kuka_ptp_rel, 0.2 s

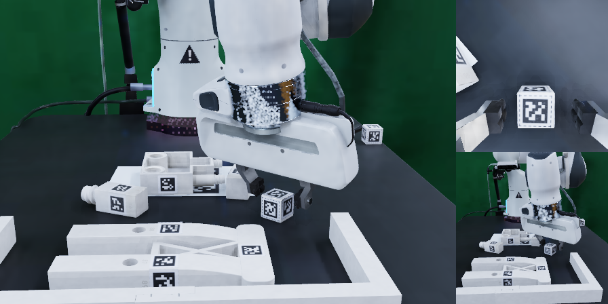R joints 8 29 3 -135 22 155 78, 451 95 36, -18 17 -97, 69 72 0, 55. Camera 1068 -26 277, -95 9 -29, 9 100 0

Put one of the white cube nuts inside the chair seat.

GRIP(55.8)
